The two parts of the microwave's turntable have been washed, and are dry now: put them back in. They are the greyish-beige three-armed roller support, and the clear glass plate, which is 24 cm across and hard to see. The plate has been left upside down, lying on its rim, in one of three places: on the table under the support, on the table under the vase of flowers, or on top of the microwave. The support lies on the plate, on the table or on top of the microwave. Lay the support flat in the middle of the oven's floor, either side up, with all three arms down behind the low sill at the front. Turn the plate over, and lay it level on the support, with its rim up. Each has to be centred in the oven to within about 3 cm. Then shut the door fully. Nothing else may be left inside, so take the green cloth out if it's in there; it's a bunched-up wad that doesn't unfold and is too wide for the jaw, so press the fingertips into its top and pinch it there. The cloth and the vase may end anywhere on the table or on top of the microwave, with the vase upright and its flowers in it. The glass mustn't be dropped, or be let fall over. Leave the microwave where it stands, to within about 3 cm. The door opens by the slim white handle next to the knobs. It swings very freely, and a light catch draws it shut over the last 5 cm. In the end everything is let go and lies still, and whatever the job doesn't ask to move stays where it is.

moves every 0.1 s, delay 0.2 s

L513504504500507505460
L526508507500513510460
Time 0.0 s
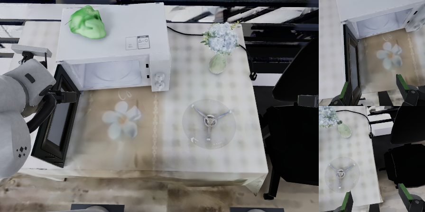C565 R610642322501587550600500498087e593601171 L427643325501588548600501497087e440599176

L535510510500515511460
L531510510500515511461
L529509510500515511471
L531510510500515511480
L531509509500515511490
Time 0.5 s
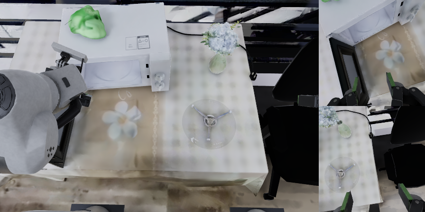C565 R610642322501587550600500498087e593601171 L443648330496588548592522468040e436595179

L530509508500515511500
L529509508500514512500
L529510508500514512500
L529510508500515511500
L529510506500515511500
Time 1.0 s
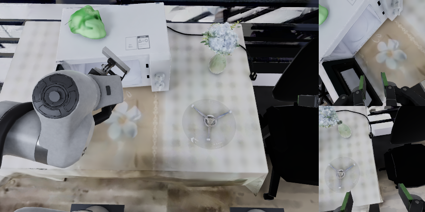C565 R610642322501587550600500498087e593601171 L457653334491587549576538447034e434590186

L528511505500515511500
L528511505501515512500
L527511505501515512500
L527511504501514512500
L527511504500514511500
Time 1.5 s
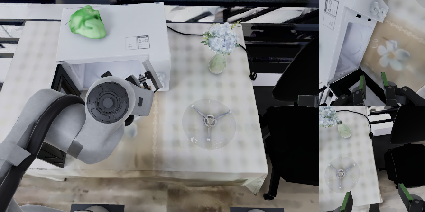C565 R610642322501587550600500498087e593601171 L472658336487584552548551429034e435584194

L527511503500515511500
L526512502501515511500
L527512501501515512500
L527513501501515512500
L528513501501515511500
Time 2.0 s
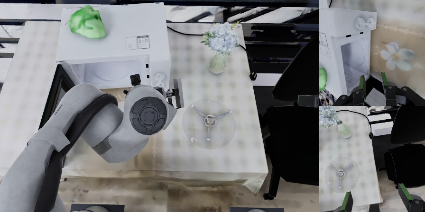C565 R610642322501587550600500498087e593601171 L487665337485581557511559420034e439580202

L527513500501515511500
L527514499501515511500
L527513499501515511500
L527514499501515511500
L527514498501515511500
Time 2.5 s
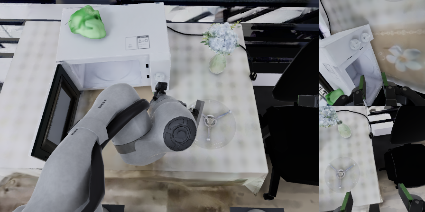C565 R610642322501587550600500498087e593601171 L500671336486577562479559422034e444577209

L528514498502515511500
L527515497502515511500
L527515497501515510500
L527517496501515510500
L527517497501515511500
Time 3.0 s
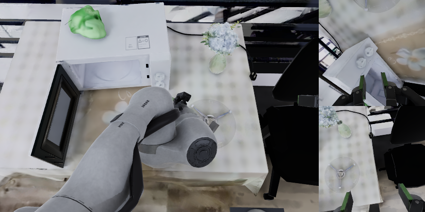C565 R610642322501587550600500498087e593601171 L514678334489573567447553434034e450575218

L527519496502515511500
L526518496502515510500
L525520495502515510500
L524521495501515510500
L525522495501515510500
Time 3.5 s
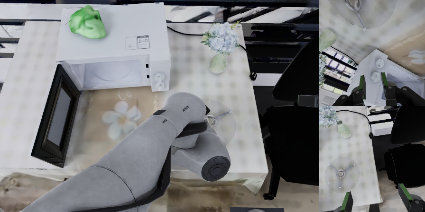C565 R610642322501587550600500498087e593601171 L527688332494570571421541454034e454574232

L524523495502515510500
L523524494502516511500
L524524493502516510500
L523524494502515510500
L523525494502515510500
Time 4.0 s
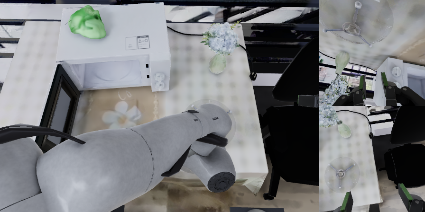C565 R610642322501587550600500498087e593601171 L539700328502568573405524481034e457577252

L521523493502514509500
L517519495501512507500e511512523
L514515497501510506500
L509508498501506504500
L507508499501504503500
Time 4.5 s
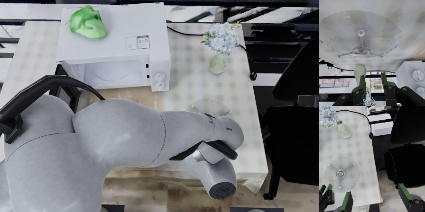C565 R610642322501587550600500498087e593601171 L549711325509567574400509504034e461582268

L507507498501505503500
L508509497500505503500
L506507498500504503500
L505506499500503502500
L506506498501503502500
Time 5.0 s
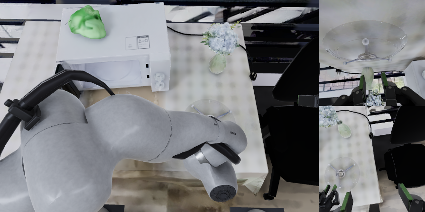C565 R610642322501587550600500498087e593601171 L552714324511567573401503513034e463585272

L505507498501504502500
L506506499500504502500
L503503500
L502501500
hold
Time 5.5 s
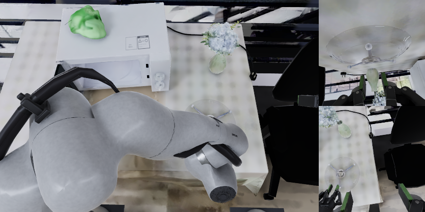C565 R610642322501587550600500498087e593601171 L554717323513567573402500518034e464587275

hold
L501512505
L502521510
L502519510500499500500
L503515507
L503510505
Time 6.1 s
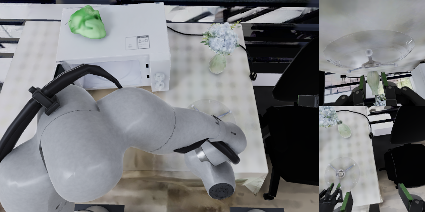C565 R610642322501587550600500498087e593601171 L554723327512568573401500517034e466591280

L502515505
L501514505
L502509504
L502507501
L502507502
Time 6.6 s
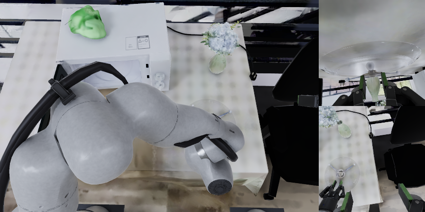C565 R610642322501587550600500498087e593601171 L555729328513567573401500517034e468596285

L501506502
L501506502
L501507501
L501505500
L501502500
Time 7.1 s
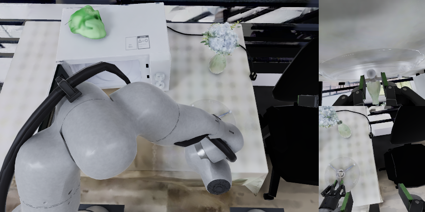C565 R610642322501587550600500498087e593601171 L555732329513567573401500517034e469598287

hold
hold
hold
L500501500500500500465
L500501500500500500465
L500501500500500500468
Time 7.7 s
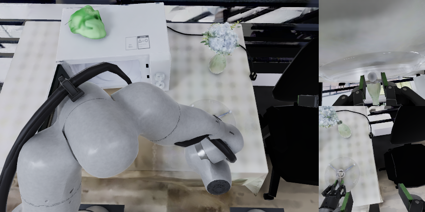C565 R610642322501587550600500498087e593601171 L555732329513567573401500517031e470598287

L499501500500500500478
L499501500500500500488
L499501500500500500490
L499501500500500500490
L499501500500500500490
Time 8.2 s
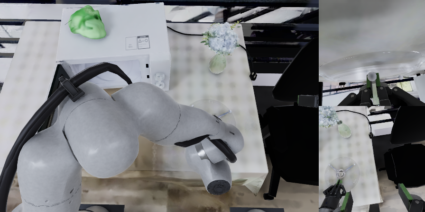C565 R610642322501587550600500498087e593601171 L555732329513567573401500517010e469597285

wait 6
L499491500
L499481500
L500472500
L502469500
L500483499
L500493500
hold
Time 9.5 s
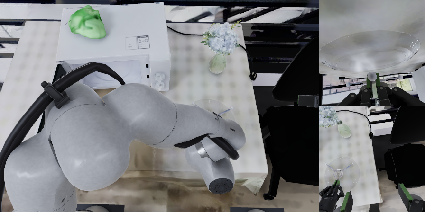C565 R610642322501587550600500498087e593601171 L555723329513567573401500517010e467593282

L503497500
L503496501
L501497500
hold
hold
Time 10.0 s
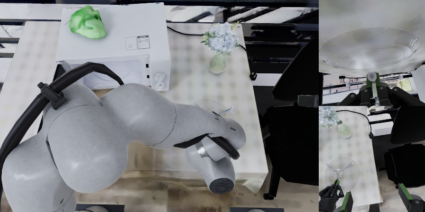C565 R610642322501587550600500498087e593601171 L555723329513567573401500517010e466592281

hold
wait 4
L485500502
L471500504
L462499506
L477499504
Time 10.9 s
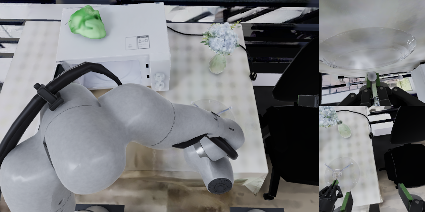C565 R610642322501587550600500498087e593601171 L547722330512567573401500517010e464590279

L479499502
L473499502
L462499504
L476498503
L480499501
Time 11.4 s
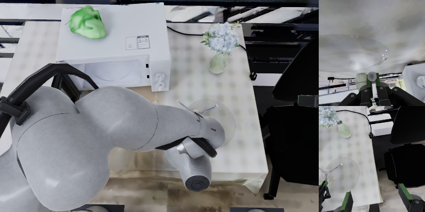C565 R610642322501587550600500498087e593601171 L532722332512567573401500517010e458584272

L474498501
L461498503
L476498502
L480499501
L474499502500499500490
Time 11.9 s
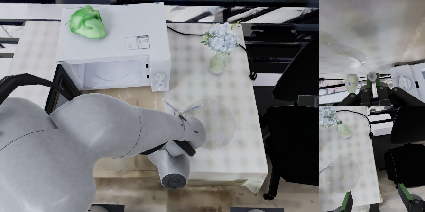C565 R610642322501587550600500498087e593601171 L519721332513567573401500517010e454579264

L461498503
L477497502
L480499502500499498490
L473501504500497498490
L461501505500497499490
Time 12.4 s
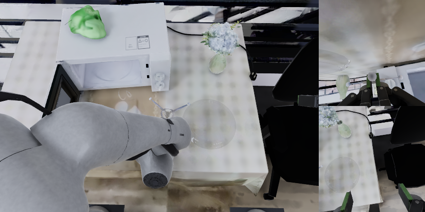C565 R610642322501587550600500498087e593601171 L507720333511567574401500515010e452577258

L477500503
L480499503500498499490
L473500504500496499490
L462501505499495500490
L478500503
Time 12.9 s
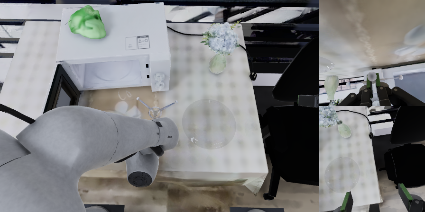C565 R610642322501587550600500498087e593601171 L490721335507566574400501509010e450575254

L480498504500498499490
L473495504501497499490
L462495504500496500490
L478496503
L480495504500497499490
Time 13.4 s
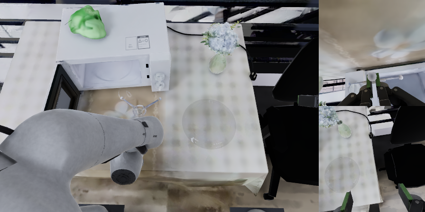C565 R610642322501587550600500498087e593601171 L475720336502567574400501503010e449574250

L473494504500496500490
L463491504500496501490
L478494503
L483495510500498500490
L478496517500497500490
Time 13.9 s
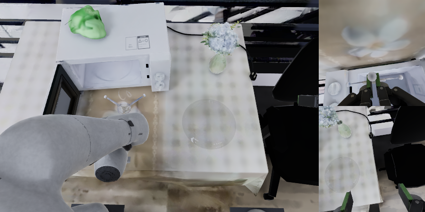C565 R610642322501587550600500498087e593601171 L461717338498567575400500497010e447574246

L471496522499496500490
L480500527
L491502533
L494503531
L494505531
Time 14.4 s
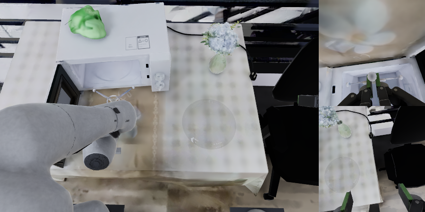C565 R610642322501587550600500498087e593601171 L451716351495567574400500493010e443575253

L498503533
L500504531
L497505531
L498504533
L499504531
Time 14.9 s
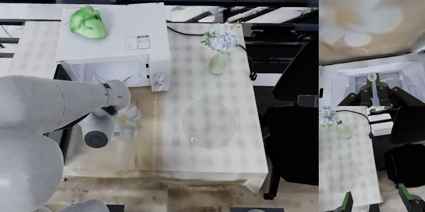C565 R610642322501587550600500498087e593601171 L449717364495567574400500493010e437578265

L498506530
L498505532e495512523
L499504531
L499505531
L498505533
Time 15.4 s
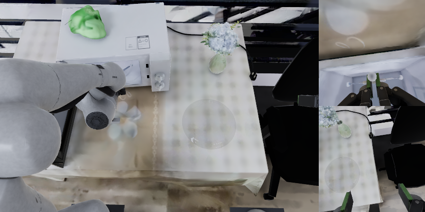C565 R610642322501587550600500498087e593601171 L448719381495567574400500493010e433584276

L498504531
L499506529
L499504526
L500503525e491513515
L499505520e490512513
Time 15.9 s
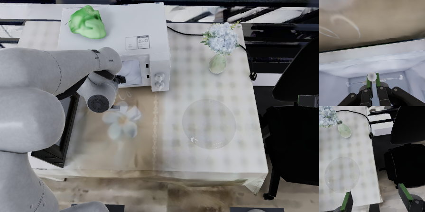C565 R610642322501587550600500498087e593601171 L447720396495567574400500493010e430590285

L498503510
L500505507
L502508506
L501510507
L499509506
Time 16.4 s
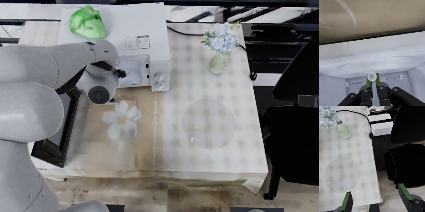C565 R610642322501587550600500498087e593601171 L447722401495567574400500493010e427594290

L500506505
L500506504
L500509503e492507505
L500508502e491506504
L499504502
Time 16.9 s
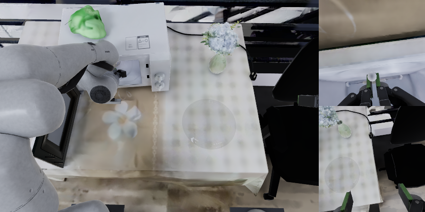C565 R610642322501587550600500498087e593601171 L447726403495567574400500493010e426597293

hold
L502500501
hold
hold
hold
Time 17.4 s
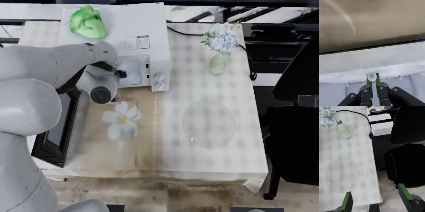C565 R610642322501587550600500498087e593601171 L446727403495567574400500493010e424598293

L500501500500499501540
L500501500500499501540
L500500500500500500540
L499500500500500500540
L499499500500500500540
L501499500501500500540
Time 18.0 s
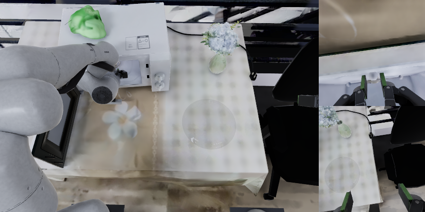C565 R610642322501587550600500498087e593601171 L446727403494567574400500492039e425598293

L501499500501500500539
L499500500500500500530
L500500500500500500521
L500500500500500500512
hold
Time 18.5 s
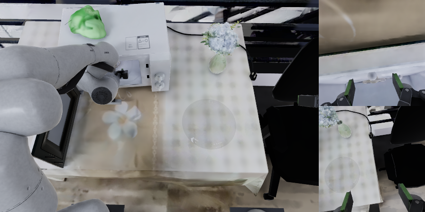C565 R610642322501587550600500498087e593601171 L446727403494567574400500492086e425598293

hold
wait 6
L500490495
L501481491
L502479478
L502485468
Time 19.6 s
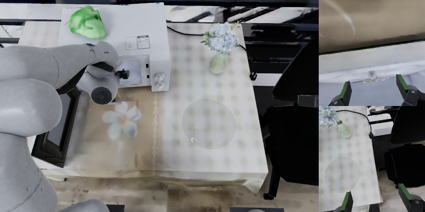C565 R610642322501587550600500498087e593601171 L447722401494567574400500493087e426595289

L501492468
L501490470
L502490469
L501492466
L509491469500500500500
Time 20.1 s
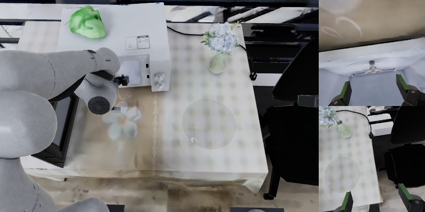C565 R610642322501587550600500498087e593601171 L448717384494567574400500492087e430585278

L516492471499501501500
L519493473498501501500
L524494479498502502500
L530497486497503502500
L535498489497503502500
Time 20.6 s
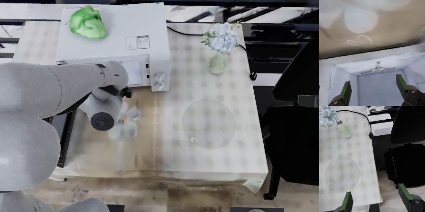C565 R610642322501587550600500498087e593601171 L458714371495569572400498496087e436580269

L520499493498502502500
L520498494498502502500
L526498493497503502500
L538498491496503502500
L524498495498502502500
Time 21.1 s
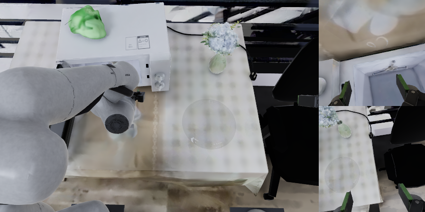C565 R610642322501587550600500498087e593601171 L473714367497572569400494502087e440579267

L520499496498502502500
L527499494497504502500
L539499493496504502500
L525499497498502502500
L521501499498503502500
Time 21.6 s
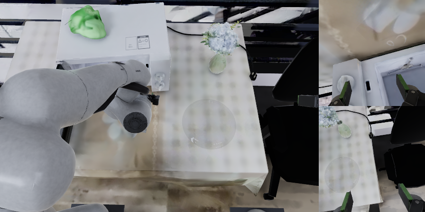C565 R610642322501587550600500498087e593601171 L487713364498575566401490508087e443579267

L528500498497505502500
L540499497496505502500
L525499498497503502500
L522501499497503501500
L528501500497505501500
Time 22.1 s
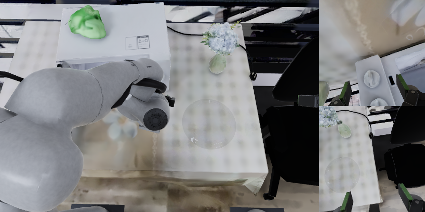C565 R610642322501587550600500498087e593601171 L500713363500578563402487516087e446580270

L540500500497506502500
L525500500498503502500
L523501501497503502500
L528503502496505502500
L540504502495506502500
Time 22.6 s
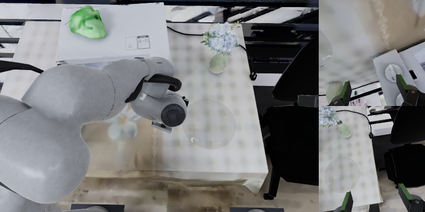C565 R610642322501587550600500498087e593601171 L512713362502580560404485524087e448583274

L525503501497504502500
L523503502496504501500
L528505503495505502500
L539508504493506502500
L525506504496503502500
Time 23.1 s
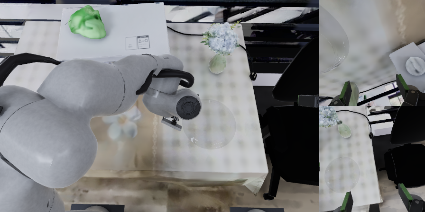C565 R610642322501587550600500498087e593601171 L528715363505585553407484534087e450587281

L523506505496503502500
L527508505494505503500
L538512505492506503500
L524508505495503502500
L523506503495503501500
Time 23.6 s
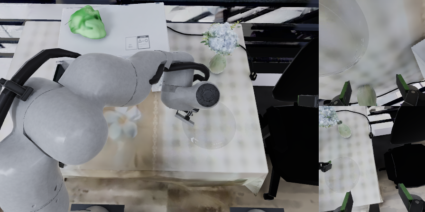C565 R610642322501587550600500498087e593601171 L544720365505590543412484544087e454597291

L529506502493505501500
L538511503491506501500
L524509504495504501500
L524505501495505501500
L529503499493506500500
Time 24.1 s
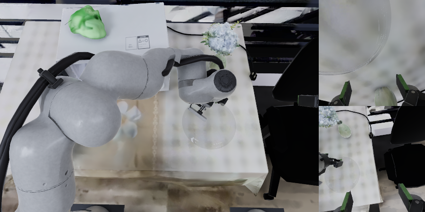C565 R610642322501587550600500498087e593601171 L556723366507594533415488552087e459607299

L537508499491506500500
L525508501494504500500e517520506
L519504500495504500500e515513502
L518501499496504500500
L518504499496503500500
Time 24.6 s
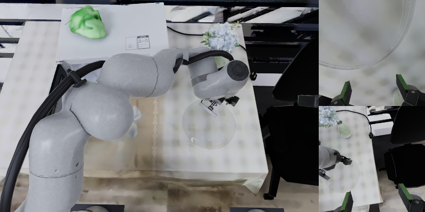C565 R610642322501587550600500498087e593601171 L569725366510597522421494561087e464617304

L516505499496503500500
L512502500497503500500
L510501500
L509502499498501500500
L509503499497501500500
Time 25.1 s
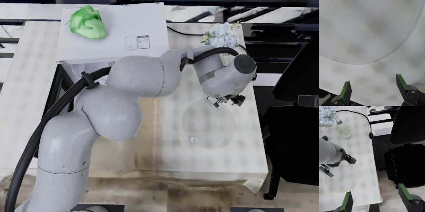C565 R610642322501587550600500498087e593601171 L576727365510598516424497565087e469622305

L508502501497502499500
L509502499
L507501498
L504501499e501507502
Le499506503
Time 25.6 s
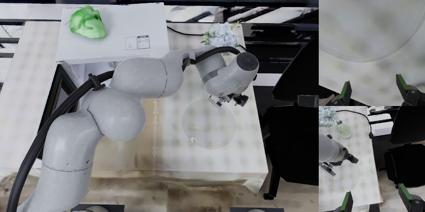C565 R610642322501587550600500498087e593601171 L579727365512598514425500566087e470625305

L501502501
hold
L502500500
L500500500
hold
